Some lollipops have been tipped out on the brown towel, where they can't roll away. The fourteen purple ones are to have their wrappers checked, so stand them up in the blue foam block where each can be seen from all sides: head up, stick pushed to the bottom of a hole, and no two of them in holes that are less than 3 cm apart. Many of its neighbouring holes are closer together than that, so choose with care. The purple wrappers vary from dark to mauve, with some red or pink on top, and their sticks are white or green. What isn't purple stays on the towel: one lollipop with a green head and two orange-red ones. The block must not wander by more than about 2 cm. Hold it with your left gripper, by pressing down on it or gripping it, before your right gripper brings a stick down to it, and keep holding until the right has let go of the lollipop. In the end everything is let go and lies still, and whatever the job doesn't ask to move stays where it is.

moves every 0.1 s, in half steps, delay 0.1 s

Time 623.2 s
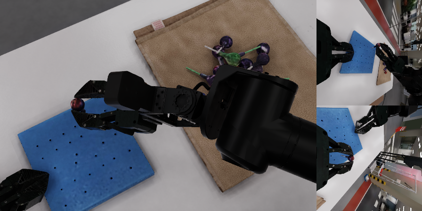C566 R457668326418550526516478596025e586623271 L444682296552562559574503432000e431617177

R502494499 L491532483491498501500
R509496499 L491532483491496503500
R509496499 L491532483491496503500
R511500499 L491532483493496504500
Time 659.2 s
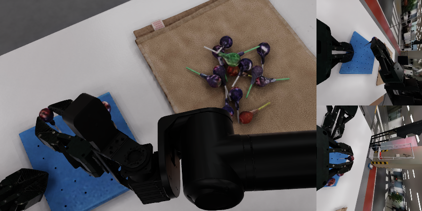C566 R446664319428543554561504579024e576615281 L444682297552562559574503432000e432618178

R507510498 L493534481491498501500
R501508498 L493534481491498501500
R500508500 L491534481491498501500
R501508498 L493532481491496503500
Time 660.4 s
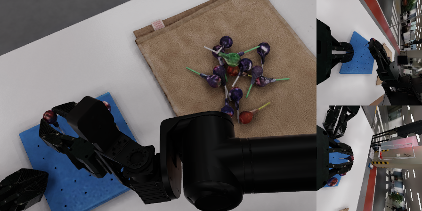C566 R446667320428543554561504579024e576615281 L444682297552562559574502432000e432618178

L493532481493498502500
L493532481493498502500
L493534481491498501500
L491534481491496503500
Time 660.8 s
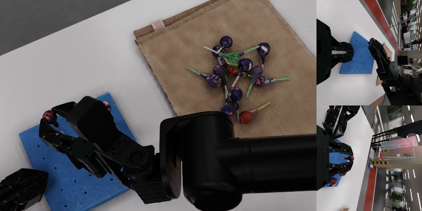C566 R446667320428543554561504579024e576615281 L444682297552562559573503432000e432618178

L491534481491496503500
L493534481493498502500
L493532481493498502500
L493534481491496503500
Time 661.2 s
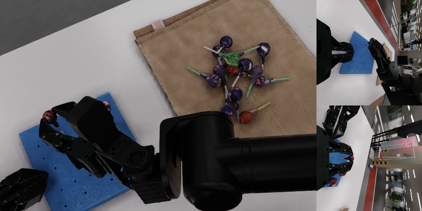C566 R446667320428543554561504579024e576615281 L444682297552562559573503432000e432618178

R506502495 L493534481491496503500
R511502493 L493532481493498502500
R511502491 L493532481493498502500
R512506489 L493534481491498501500
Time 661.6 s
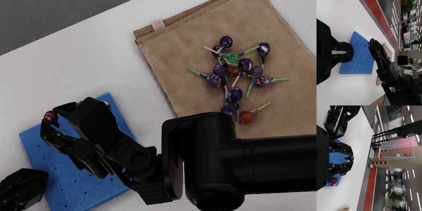C566 R447667320428543554561504579024e577616281 L444682297552562559574503432000e432618178

R514508488 L491534481491498503500
R514510488 L491534481491496503500
R515514486 L493534481491496503500
R515518486 L493532481493498502500
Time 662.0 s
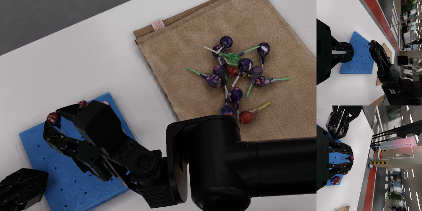C566 R448666319427542554561504579024e579616280 L444682297552562559574502432000e432618178

R512518487 L493532481493498502500
R509520490 L493532481491498501500
R506518494 L493534481491496503500
R504522493 L491534481491496503500
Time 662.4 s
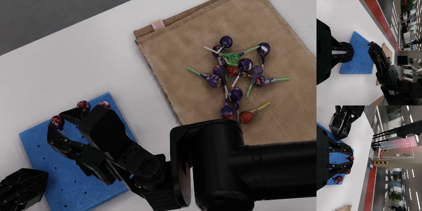C566 R449668318428542554561504579024e579616280 L444682297552562559574502432000e432618178

R504522493 L493532481493498502500
R501516496 L493532481493498502500
R499510498 L493534481491498501500
R498506499 L491534481491498501500
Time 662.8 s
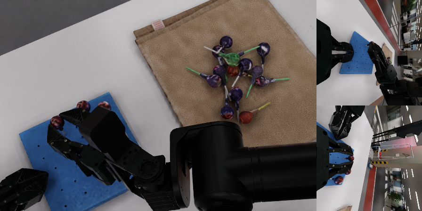C566 R449669318427542555561504579024e579617279 L444682297552562559574503432000e432618178

R498504501 L491534481491496503500
R498504499 L493532481491496503500
R501504498 L493532481493498504500
R501504498 L493532481493498502500
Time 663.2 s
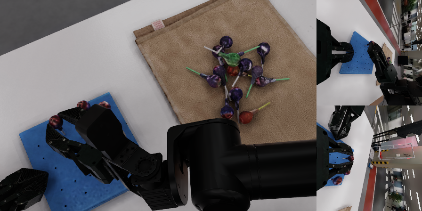C566 R448669318428543554561503579024e578616280 L444682297552562559574502432000e432618178

R501504498 L493532481493498502500
R501504498 L493534481491496501500
R501504498 L491534481491496501500
R501504498 L491534481491498501500
R501504498 L493534481491498501500
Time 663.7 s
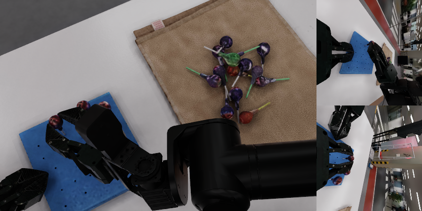C566 R448669318428543554561503579024e578616280 L444682297552562559573502432000e432618178

R501504498 L493532481491496503500
R501504498 L493532481493496504500
R501504498 L493532481493498502500
R501504498 L493532481493498502500
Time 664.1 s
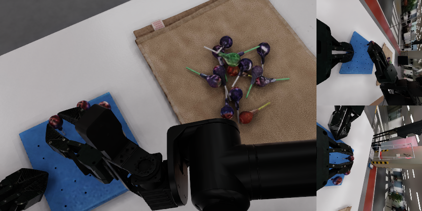C566 R448669318428543554561503579024e578616280 L444682297552562559574503432000e432618178

R501504498 L493532481491498501500
R501504498 L493532481491498501500
R501504498499500498514 L493534481491498501500
R501504498499500498507 L491534481491498501500
R502504499500500500505 L491534481491496503500
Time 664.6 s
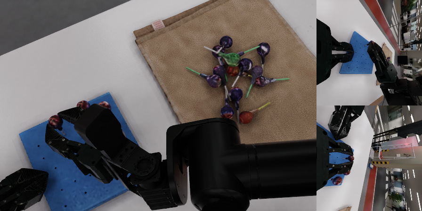C566 R448669318428544554561503579030e578616280 L444682297552562559573502432000e432618178

L493534481491496503500
L493532481493498504500
L493532481493498502500
R510492488 L493532481493498502500
